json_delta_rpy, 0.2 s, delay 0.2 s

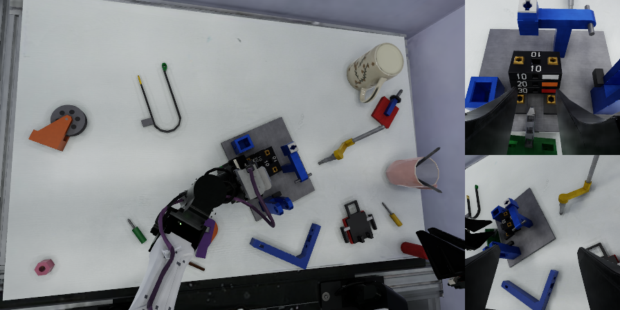R 198 -297 267, 91 19 -38, -3 -86 -50, 82. L 334 -2 89, 40 -89 -21, -91 -41 2, 41. Camera 297 199 700, 12 -23 -97, -2 -97 23

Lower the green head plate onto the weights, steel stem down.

{"left": {"position": {"x": -2.9, "y": 6.4, "z": 8.1}, "rotation": {"roll": -0.1, "pitch": -0.1, "yaw": 0.1}}}
